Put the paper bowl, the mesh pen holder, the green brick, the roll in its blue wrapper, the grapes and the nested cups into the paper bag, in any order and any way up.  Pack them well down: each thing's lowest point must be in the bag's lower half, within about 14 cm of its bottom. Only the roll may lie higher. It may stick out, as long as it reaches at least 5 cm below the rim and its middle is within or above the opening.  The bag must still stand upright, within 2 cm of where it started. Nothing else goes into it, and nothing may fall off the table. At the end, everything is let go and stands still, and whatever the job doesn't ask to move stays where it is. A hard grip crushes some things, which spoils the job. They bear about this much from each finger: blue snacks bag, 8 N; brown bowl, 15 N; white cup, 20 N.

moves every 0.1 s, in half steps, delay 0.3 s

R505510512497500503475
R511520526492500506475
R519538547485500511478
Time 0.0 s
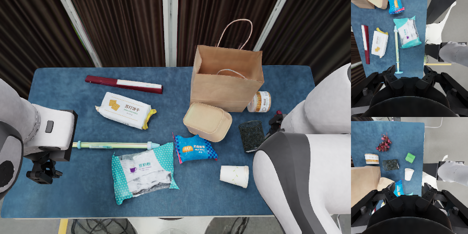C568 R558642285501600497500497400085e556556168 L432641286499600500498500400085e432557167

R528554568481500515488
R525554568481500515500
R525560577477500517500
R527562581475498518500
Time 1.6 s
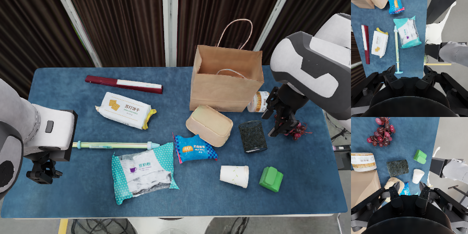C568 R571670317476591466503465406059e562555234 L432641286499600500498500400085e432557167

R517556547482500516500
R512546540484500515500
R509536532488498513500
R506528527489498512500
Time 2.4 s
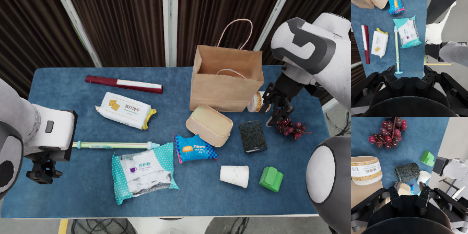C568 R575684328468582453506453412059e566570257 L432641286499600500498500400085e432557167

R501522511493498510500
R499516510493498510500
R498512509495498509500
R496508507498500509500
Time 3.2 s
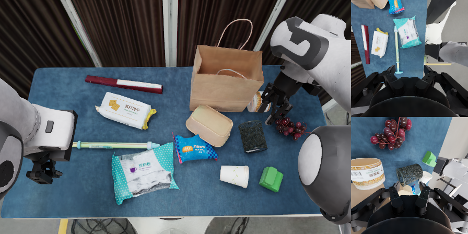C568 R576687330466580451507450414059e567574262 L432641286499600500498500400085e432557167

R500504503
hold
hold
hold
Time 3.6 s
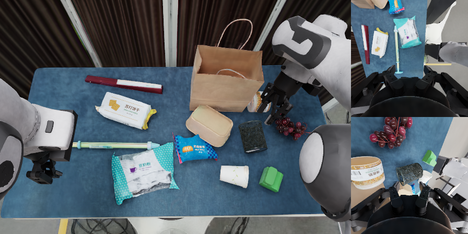C568 R576687330463579450509450414059e568575263 L432641286499600500498500400085e432557167

hold
hold
hold
hold
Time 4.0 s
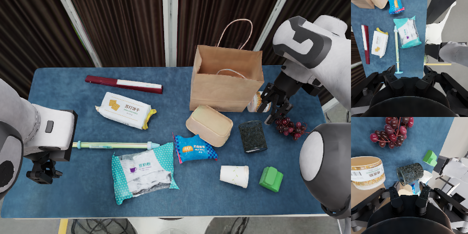C568 R576688330463578450510450414059e568576263 L432641286499600500498500400085e432557167

R495508493
R491518489500498497500
R482534481
R476548473
R473558467
R476560464
R479548470
R485538475
R491522483
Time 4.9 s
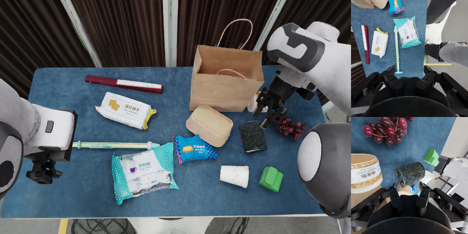C568 R572694327463578449510449415059e568576264 L432641286499600500498500400085e432557167

R495514490
R498502485504498496500
R498494479505496494500
R499480462506492487500
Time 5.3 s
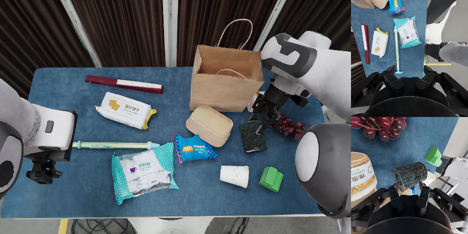C568 R571697325464577448510448415059e567576264 L432641286499600500498500400085e432557167

R502464448507488480500
R506450430508482470500
R510440417507480463500
R510444409508482459500
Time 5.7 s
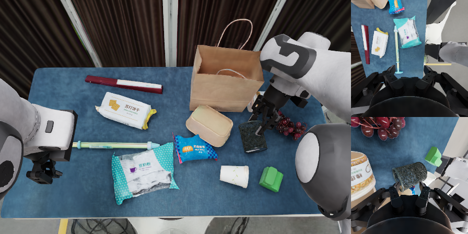C568 R570697323466578448511448415059e566574262 L432641286499600500498500400085e432557167

R508454410508484461500
R509468419508486467500
R510482426509488473500
R512492436509490475500
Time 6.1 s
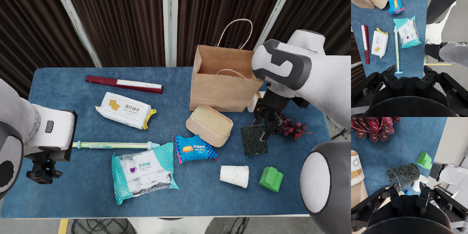C568 R571689315483583446512448416059e562566253 L432641286499600500498500400085e432557167

R513496444507492477500
R512498451507494480500
R509498460508496483500
R511500464506496484500
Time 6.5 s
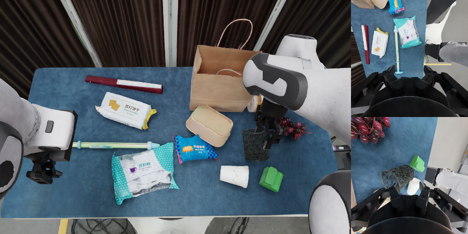C568 R571687307494584447512448416059e560560246 L432641286499600500498500400085e432557167

R510500466508496485500
R511502467508496485500
R510502468506496487500
R509500473505498488460
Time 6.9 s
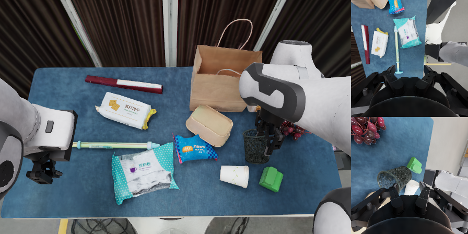C568 R572687303499585447512448416059e559558243 L432641286499600500498500400085e432557167

R507500480507498490460
R508500485507498490460
R506500487507498490460
R506498487507498493464
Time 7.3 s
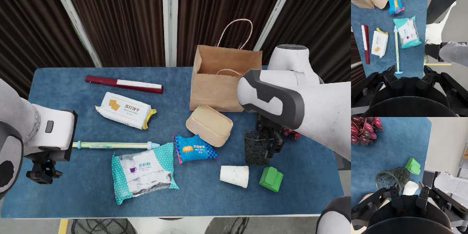C568 R572688301502585447511447416046e559558241 L432641286499600500498500400085e432557167

R506498487507500493474
R505496488505500494484
R504498490504500496493
R503498494503500497494
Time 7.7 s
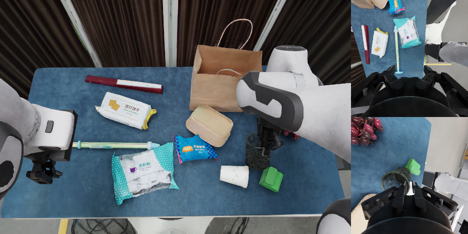C568 R572688300504585448511448415007e558557240 L432641286499600500498500400085e432557167

R501498499501500499494
hold
hold
R502502504
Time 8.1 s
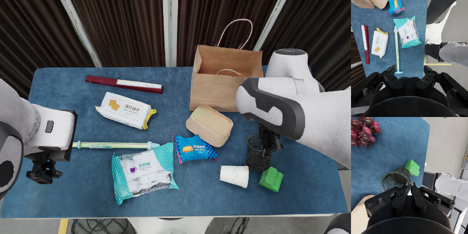C568 R573687299505586450510450414006e558556238 L432641286499600500498500400085e432557167

R502502504
R500502503
R500502503
R500502503
R500502503
R500502503
R500502503
R500502503
R500502503
R500502503
R500502503
R500502503
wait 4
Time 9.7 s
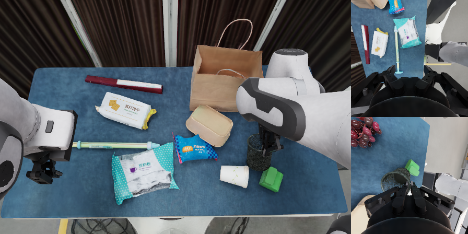C568 R573687299505587450510450414006e558556238 L432641286499600500498500400085e432557167

hold
hold
hold
R499488504
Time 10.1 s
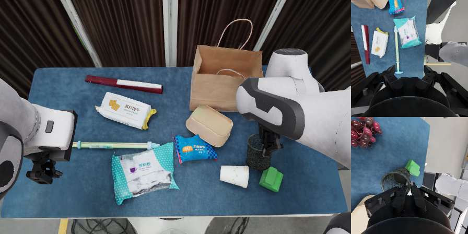C568 R573688300506587450510450414006e558556238 L432641286499600500498500400085e432557167

R499480510
R501460517500504500494
R500444521501506499494
R503422524504516493494
R504406525509524490494
R508394524513534485494
R511386521516540482494
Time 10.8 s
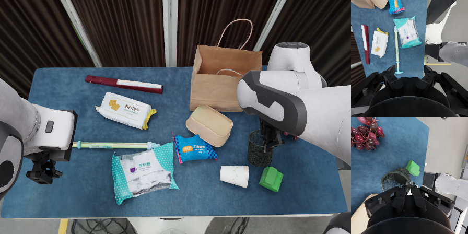C568 R573683303506587450507450414006e558556237 L432641286499600500498500400085e432557167

R512386522517544481494
R514388523519546479494
R513392531519548479494
R512396535517548481494
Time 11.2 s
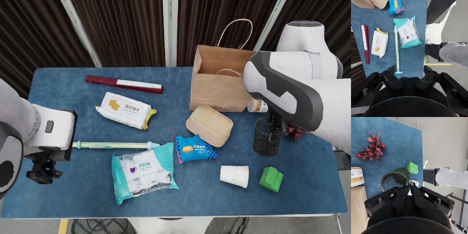C568 R575669309505589456487456411006e559554232 L432641286499600500498500400085e432557167

R508400539516548482494
R505402542518548484494
R500406548516550485494
R494408551518550486494
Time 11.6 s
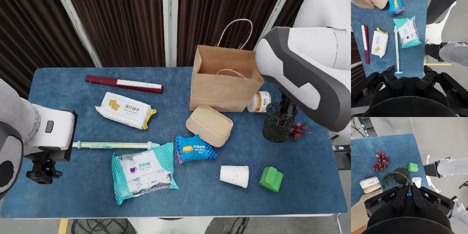C568 R576654315505593463463468413006e559552227 L432641286499600500498500400085e432557167

R484412556516550488494
R475414561518552489494
R464420564517552491494
R454426569515552492494
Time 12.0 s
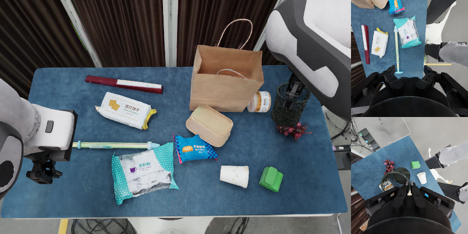C568 R577641324506596471440480422006e559552226 L432641286499600500498500400085e432557167

R447436573515552495494
R443442578514552496494
R439452580514550496494
R436456580513550498494
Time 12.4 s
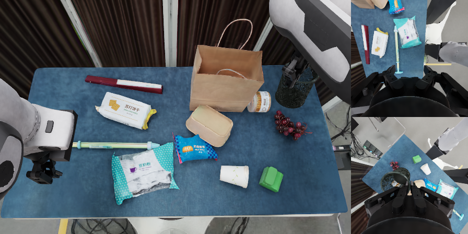C568 R573629333506598480421492439006e558552228 L432641286499600500498500400085e432557167

R449470559508538500494
R445474558510538501494
R441476560511540502494
R450480549509532502494
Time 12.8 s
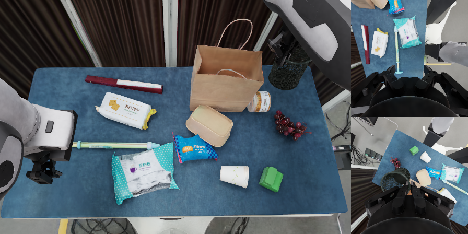C568 R565622344506599487409500459006e557554232 L432641286499600500498500400085e432557167

R443486551511534502494
R442492553511534502494
R444496550510534504494
R449502548510530504494
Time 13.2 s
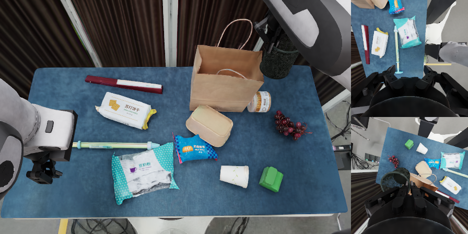C568 R559620351505599491403503474006e555556237 L432641286499600500498500400085e432557167

R454506542510526504494
R461506537510524504494
R466506531509520505494
R470502524509516505494
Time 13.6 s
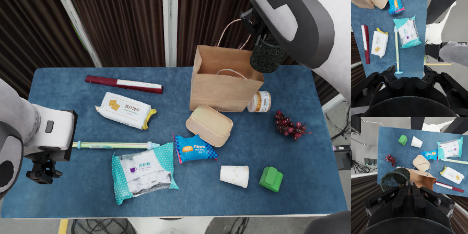C568 R552621356506600494401505490006e553557240 L432641286499600500498500400085e432557167

R473502521507514507494
R475502518507514507494
R475504518507512507494
R474506517506512505494
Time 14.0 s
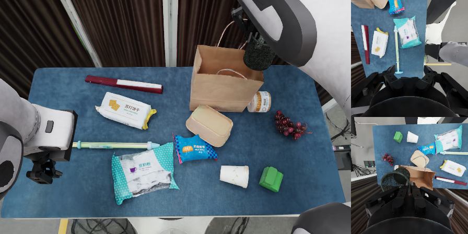C568 R549622359506600497400506498006e552558242 L432641286499600500498500400085e432557167

R477504514506510505494
R481502509504506504494
R485498508504504504494
R488496505503502506494
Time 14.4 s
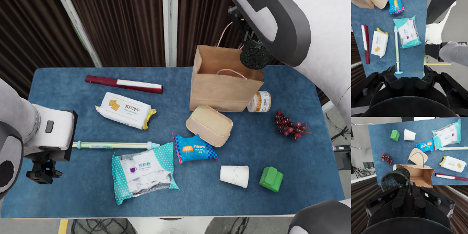C568 R548623361505600498400505504006e552559243 L432641286499600500498500400085e432557167

R489496506503502506494
R490496505503502506494
R490496505
R493496502
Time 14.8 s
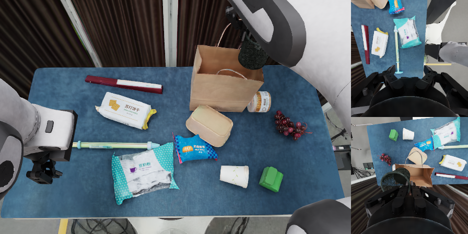C568 R547624361505600499400505505006e552559243 L432641286499600500498500400085e432557167

R497496500
hold
hold
hold
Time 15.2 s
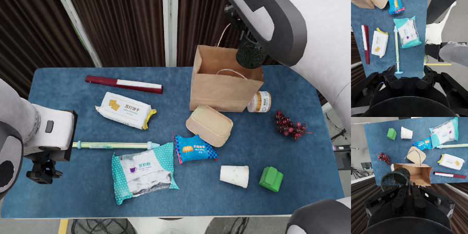C568 R546623362503600500400503505006e552559243 L432641286499600500498500400085e432557167

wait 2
R501508499500502500494
R500518497501504499494
R500542497501506499494
R498566496501508499494
R500592494500506497494
R500606492
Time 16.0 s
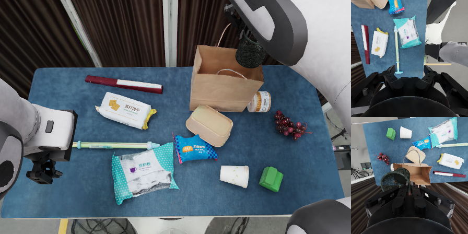C568 R545624363503600501400503507006e552559243 L432641286499600500498500400085e432557167

R500598492
R500598492
R501598493
R501596493
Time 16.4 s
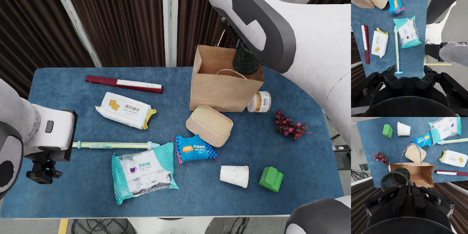C568 R545636363503600501401503510006e551559244 L432641286499600500498500400085e432557167

R501602493
R501604493
R500604494
R500606494
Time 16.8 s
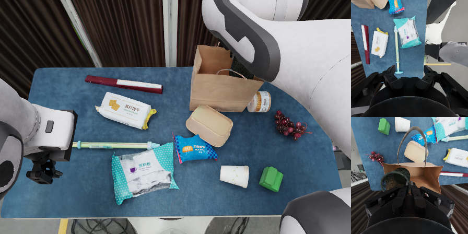C568 R546649363503600501401503510006e551561246 L432641286499600500498500400085e432557167

R500606494
R500602494
R500598494
R498588496
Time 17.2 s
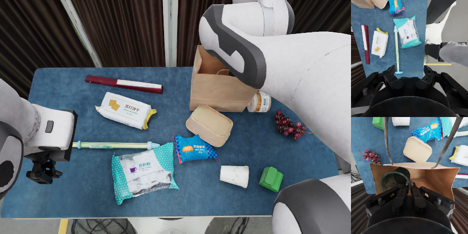C568 R546664363504600501401504510006e550563249 L432641286499600500498500400085e432557167

R498578496
R498558496
R498550496
R498542496
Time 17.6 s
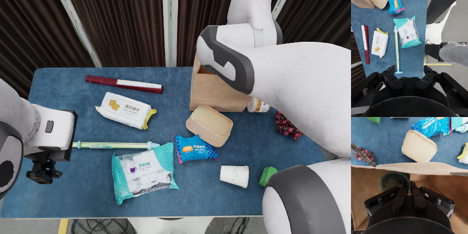C568 R546676362504600500401504510006e550566253 L432641286499600500498500400085e432557167

R498538496
R498536496
R498534496
R498526496
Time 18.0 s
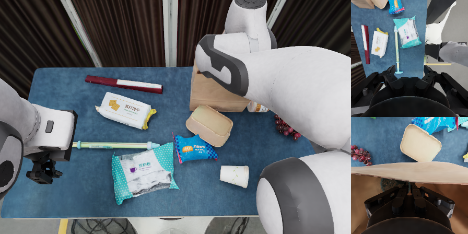C568 R546682363504600500401504510006e549568255 L432641286499600500498500400085e432557167

R500526494e488506505
R500526494e488506505
R500528494
R503526494
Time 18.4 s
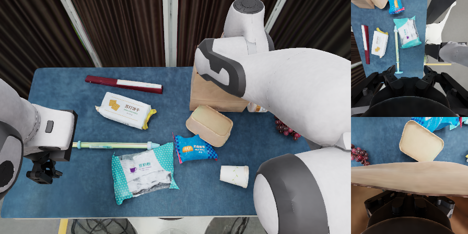C568 R546685363504600500401504511006e549569257 L432641286499600500498500400085e432557167

R503520494501494499514
R503516494501494499509
R503512494500494497509
R504510493
